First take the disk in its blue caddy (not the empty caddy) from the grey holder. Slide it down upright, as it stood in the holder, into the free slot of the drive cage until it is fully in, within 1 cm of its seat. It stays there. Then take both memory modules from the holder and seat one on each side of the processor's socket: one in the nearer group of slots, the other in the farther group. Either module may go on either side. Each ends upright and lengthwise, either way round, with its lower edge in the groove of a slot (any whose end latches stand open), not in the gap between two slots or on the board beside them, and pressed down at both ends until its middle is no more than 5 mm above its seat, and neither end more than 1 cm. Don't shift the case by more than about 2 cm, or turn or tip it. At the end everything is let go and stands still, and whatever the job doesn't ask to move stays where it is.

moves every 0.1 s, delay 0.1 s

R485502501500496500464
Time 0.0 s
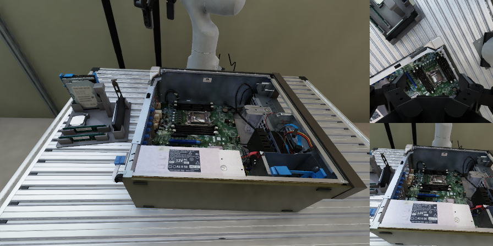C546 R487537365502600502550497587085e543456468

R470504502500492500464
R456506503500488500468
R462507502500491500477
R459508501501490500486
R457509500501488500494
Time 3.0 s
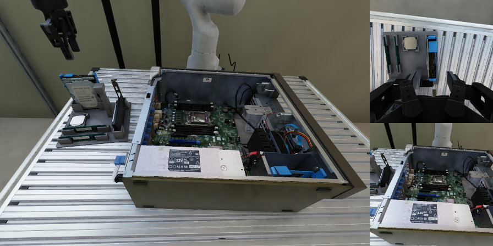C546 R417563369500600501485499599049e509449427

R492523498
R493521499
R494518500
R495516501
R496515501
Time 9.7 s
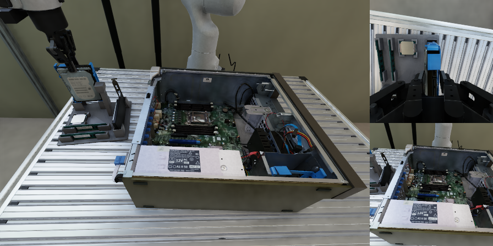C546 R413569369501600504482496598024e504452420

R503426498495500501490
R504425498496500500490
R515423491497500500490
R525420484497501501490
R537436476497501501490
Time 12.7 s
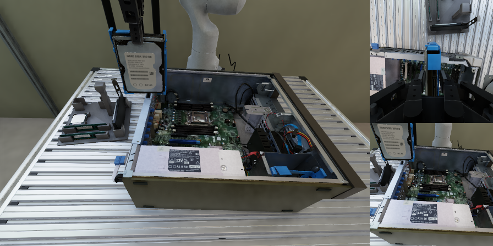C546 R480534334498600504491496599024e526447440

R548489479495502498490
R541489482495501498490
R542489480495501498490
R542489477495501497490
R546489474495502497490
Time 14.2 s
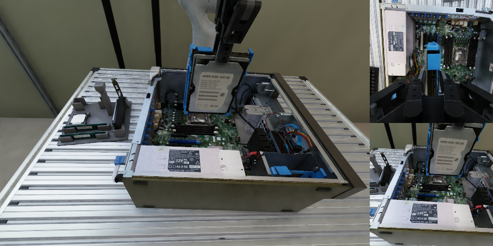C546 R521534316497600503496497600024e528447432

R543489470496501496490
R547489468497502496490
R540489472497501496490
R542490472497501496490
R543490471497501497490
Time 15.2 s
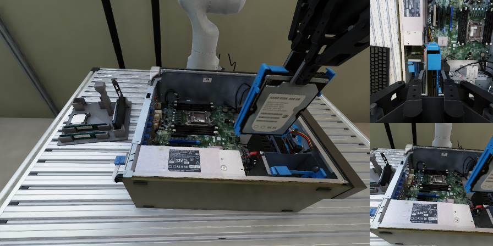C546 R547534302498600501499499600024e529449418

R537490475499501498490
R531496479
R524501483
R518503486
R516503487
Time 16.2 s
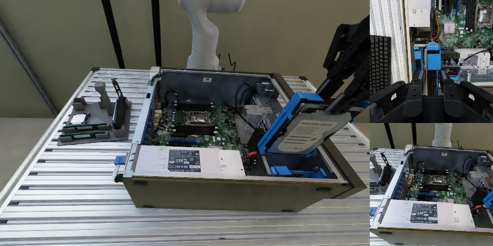C546 R559541296498600503501497600024e530453407

R513495488496499498490
R512493489497500498490
R510491490497500498490
R510490491497500498490
R509490492497499498490
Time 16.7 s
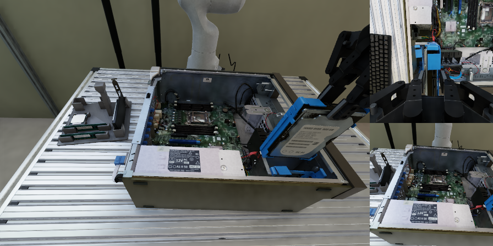C546 R561543295499600503501497600024e530453406

R509490492497499498490
R509490492497499498490
R508491493497499498490
R506493495
R503496497
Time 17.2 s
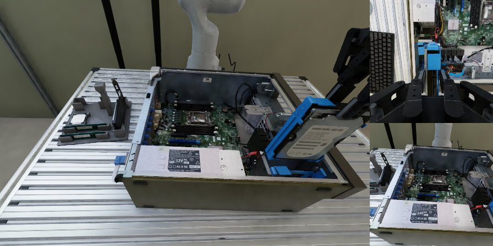C546 R562541293499600501501499600024e530453406

hold
hold
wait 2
R499503500
R498505498
R497507498
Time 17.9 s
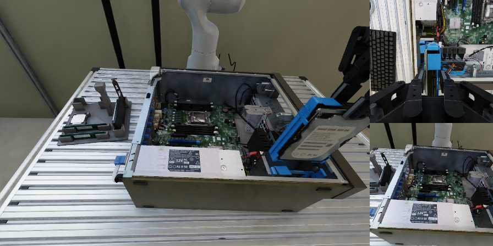C546 R563540292500600500501500600024e530453406

R497509499
R497510500
R497510501
R496511501
R496511502
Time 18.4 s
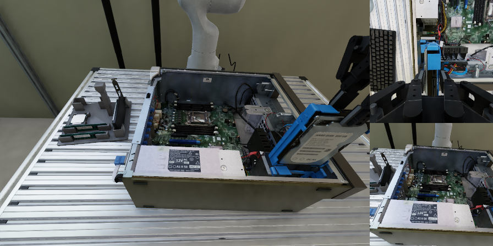C546 R563543291501600500501500600024e530454404

R496510503
R496510503
R496510504
R496510504
R496510504
R496510504
R497510504
R498509504
R499509504
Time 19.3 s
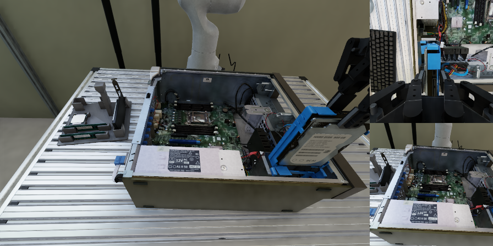C546 R563543291501600500501500600024e530454404

R499500504
R499492504
R499492504
R499492504
R499492504
R499492504
R499492504
R499492504
R499493504
R499495504
R499498502
hold
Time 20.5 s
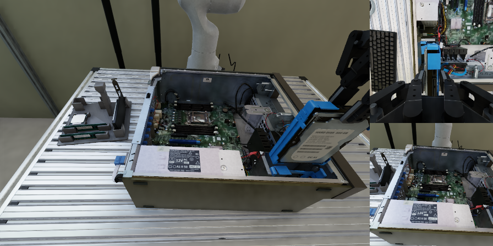C546 R562541292500600500501500600024e530453405

R500502500
R500503500
R500502499
R500502499
R498503499
R496504499
R496507499
R497508499
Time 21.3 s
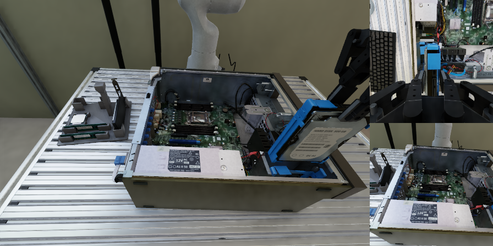C546 R562541292500600500500500600024e530453406

R499510498
R500511497
R501511496
R501512495
R501511494
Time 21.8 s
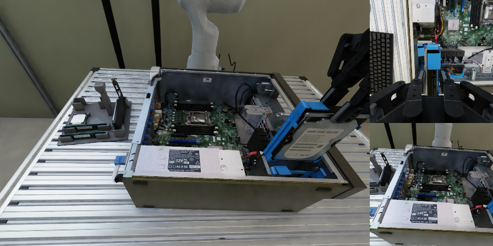C546 R561543293500600502501498600024e530453406

R501511494
R501511494
R501511494
R501511494
R500511495
R500511495
R500511496
R500510497
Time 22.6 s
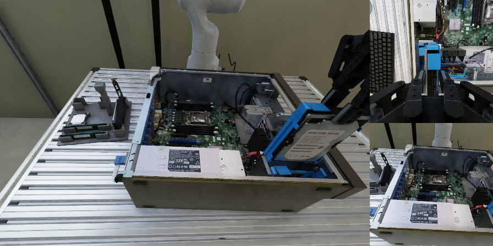C546 R561543293500600501501499600024e530453406

R500502497
R500494497
R500494497
R500494497
R500494497
R500494497
R500494497
R500494497
R500495497
R500496499
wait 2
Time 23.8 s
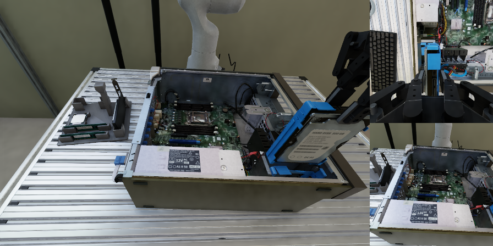C546 R561541292501600499501501600024e530453405

R500501502
R499501502
R500502502
R500504502
R501504501
R501504501
R501503501
R501503501
R501503501
R501503501
R501502500
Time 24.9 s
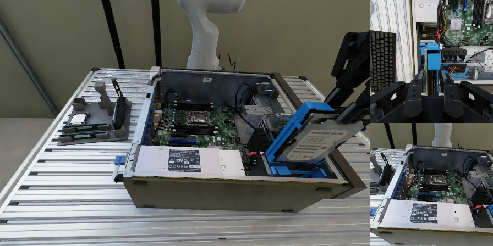C546 R561542292501600500501500600024e530453405

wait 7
R500500499
R501501499
R501503499
R501505499
R500505499
R500504499
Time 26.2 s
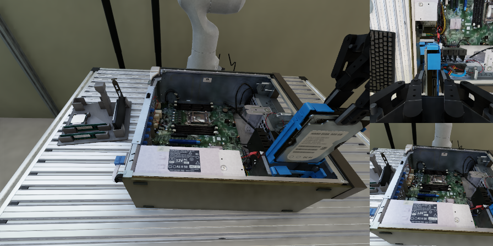C546 R562543292501600501500499600024e530453405

R500503499
R500502498
R500502498
R500502498
R500502499
hold
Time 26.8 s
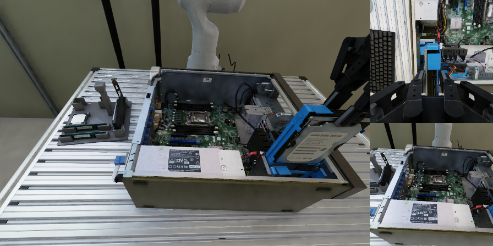C546 R562543292501600500500500600024e530454405

hold
hold
hold
hold
hold
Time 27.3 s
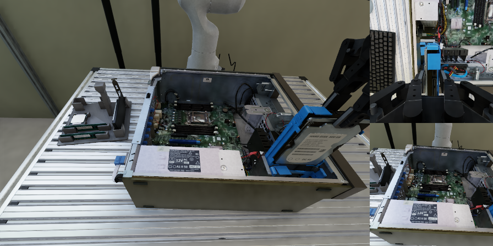C546 R562544292501600500500500600024e530454404

R500506500
R500514501
R500525501
R501534502500500501490
R501539502
R501541502
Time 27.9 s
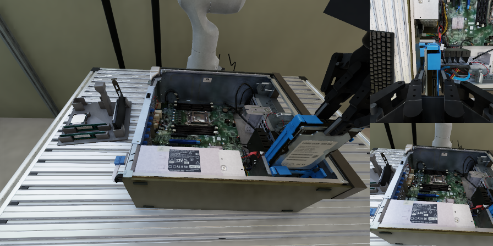C546 R562552292500600500501500600024e530454403

R501541502
R501539502
R501536502
R501532501499500501490
R501526501
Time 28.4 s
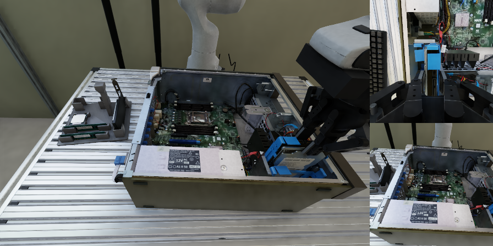C546 R562565293500600500500500600024e530456399

R500517501
R500513501
R500511501
R500511501
R500512501
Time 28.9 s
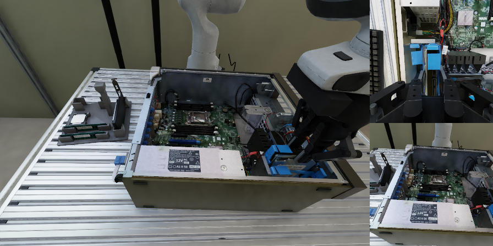C546 R562572293499600499500501600024e529458396

R500513501
R500513501
R500513501
R500510501
R500507501
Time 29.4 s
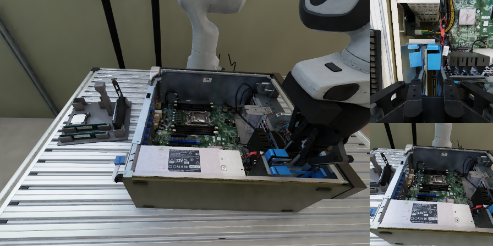C546 R562576293499600498500502600024e529459395

R500504501
R500502501
hold
hold
hold
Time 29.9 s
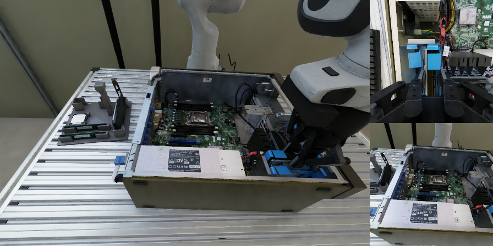C546 R562576293499600498500502600024e530459394

hold
hold
R500501501500500500514
R500501501500500500512
R500501501500500500512
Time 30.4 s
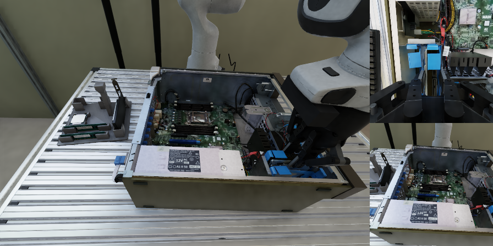C546 R563577293499600498500502600031e530459394

R500500501500500500505
R499500500
hold
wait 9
R496478502500500500490
R493455503500500500490
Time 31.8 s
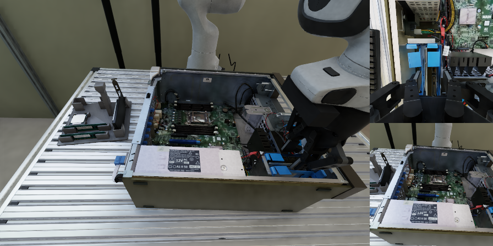C546 R563576293499600498500502600035e530458395

R481450508501500500493
R470452513
R463462517502497499500
R457479521502496499500
R455492524503496499500
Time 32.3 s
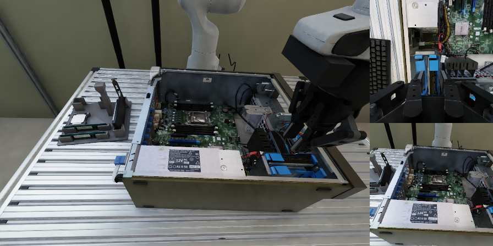C546 R553560294498600496501504600026e529454404

R454500527503496499500
R468502522503496499500
R469501521502496499500
R468499520501496499500
R462498521501496499500
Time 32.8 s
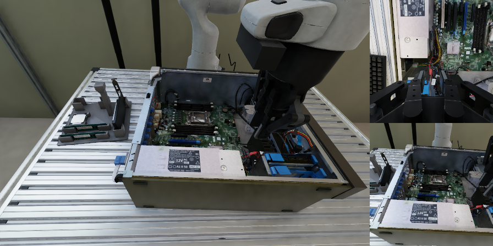C546 R538561299498600499500501600026e527452410

R470498517500496499500
R468498517500496498500
R467499518500496498500
R462500519500496498500
R470500516500496499500
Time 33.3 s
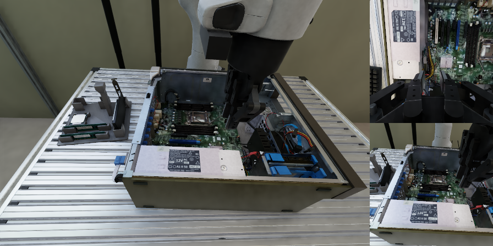C546 R525560304498600500498500600026e525450414

R469500516499496499500
R468499516499496499500
R463499518500496498500
R471499515500496498500
R469499515500496498500
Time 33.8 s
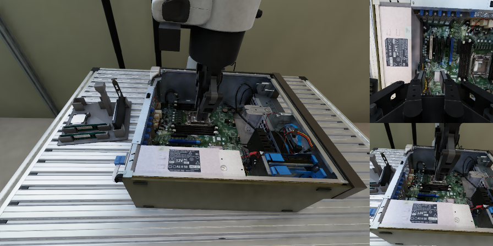C546 R509560310498600500496500600026e524449418

R468499516500496498500
R463500517500496499500
R472500514499496499500
R470500515499496499500
R468500515499496499500
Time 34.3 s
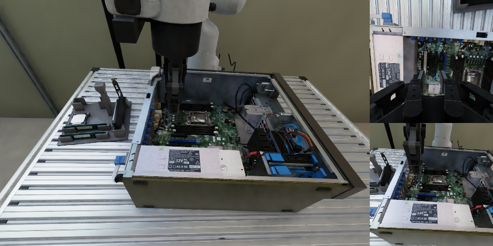C546 R497560314498600500495500600026e522449420

R463499517500496499500
R471499513500496499500
R469499514500496499500
R468500514500496499500
R462500516500495499500
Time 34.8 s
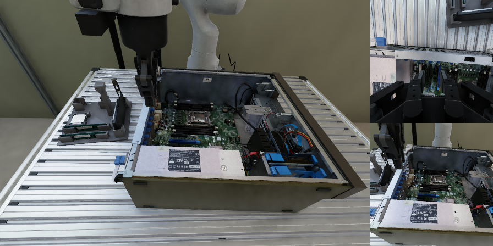C546 R484560318498600500493500600026e521449421

R471500513500496499500
R468500513500496499500
R467500513500496499500
R461500514500495499500
R469500510500496499500
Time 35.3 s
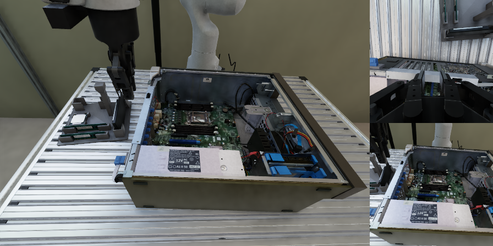C546 R469560324499600500491500600026e519449422

R466500509500496499500
R464500507500495499500
R458500508500495499500
R466501505500496499500
R463503505501496499500
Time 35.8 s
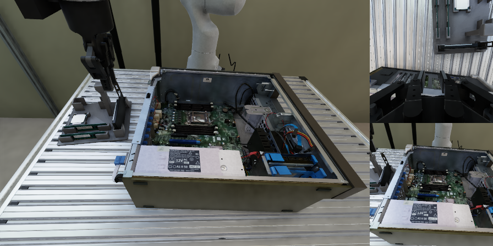C546 R457559330498600499489501599026e517449423

R462504505501496498500
R456504506501495498500
R465504504501496498500
R463505505501496498500
R462505505502496498500
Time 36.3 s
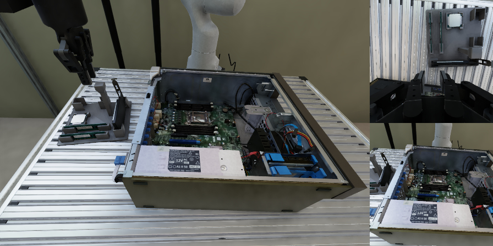C546 R442559334498600499487501599026e513450421

R457505507502495497500
R466505504502496497500
R469516504502496497500
R471526503501496497500
R471534503501496497500
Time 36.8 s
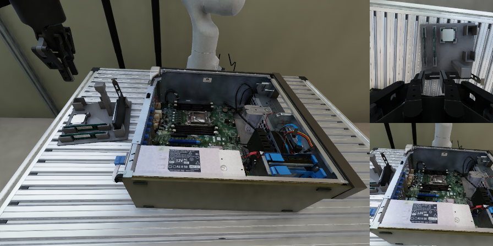C546 R430561338498600499485500599026e508452417

R476543500501497498500
R482549497501497498500
R489553494500497498500
R493541492500497498500
R495542493
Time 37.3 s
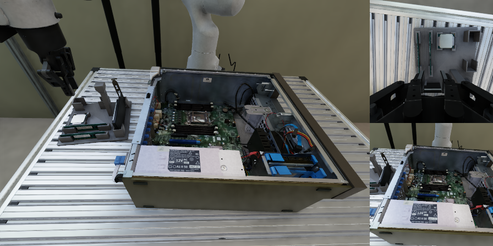C546 R425575340499600500485500599026e502455410

R496543494
R497546495
R498540496
R499538496
R500533495
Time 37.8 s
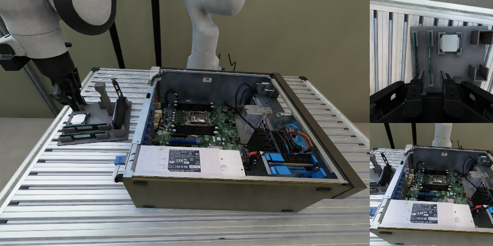C546 R424590340499600501484499599026e497460403

R500529495
R501526495
R501523495
R501520495
R501518495
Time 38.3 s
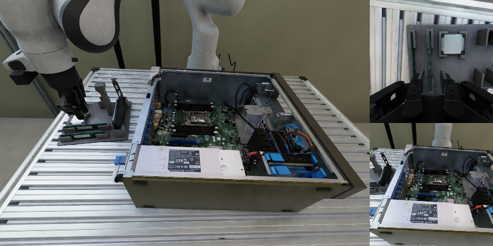C546 R424597340499600501484499599026e494463400

R501517495
R500517495
R500517495
R500515495
R501512495
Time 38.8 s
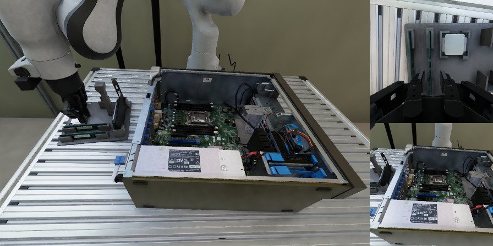C546 R424600340499600501484499599026e493464399

R501509495
R500508495
R500507495
R500507495
R500506495
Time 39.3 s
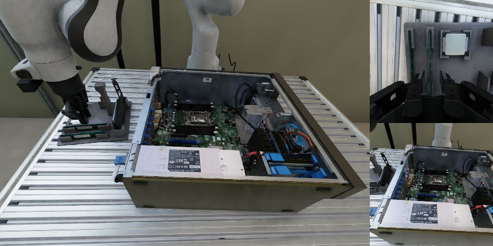C546 R424602340500600501483499599026e492465398

R499505496
R498503496
R498501497
R499500498
R500499500
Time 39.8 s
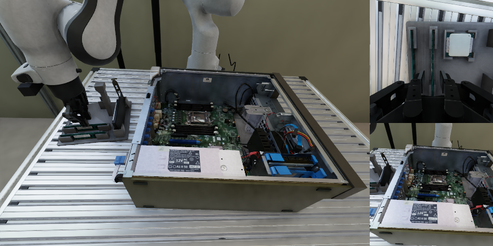C546 R424603338501600500482500598026e491466397

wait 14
R500504501
R500508501
R500511501
R499513501500501500500
R498515500
R497516499
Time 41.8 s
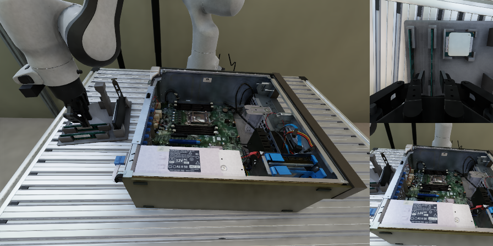C546 R424605339501600501483500598026e491466397

R496516497
R496514496
R496511495
R496508495
R496506494
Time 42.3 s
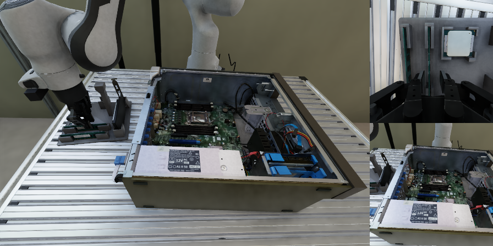C546 R424608340502600501483499599026e490468396

R496505494
R496505495
R497504497
R497503498
R498501498
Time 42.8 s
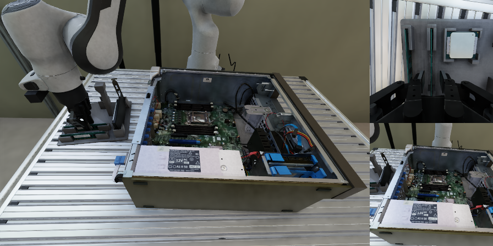C546 R424610339501600500483500599026e489468395

hold
hold
hold
hold
hold
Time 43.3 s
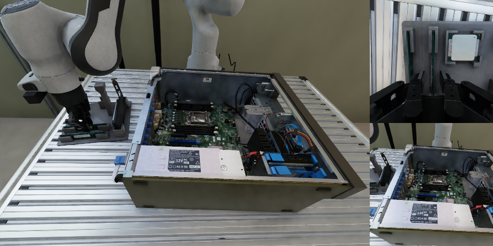C546 R423610338500600500483500599026e489469395

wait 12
R501499501500501500474
R501499501500501500474
R501499501500501500478
R501499501500500500487
R501499501500500500495
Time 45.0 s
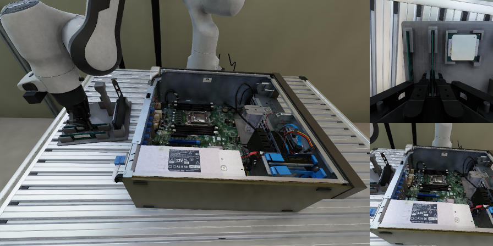C546 R423610338500600500483500599004e489469395

hold
hold
hold
hold
hold
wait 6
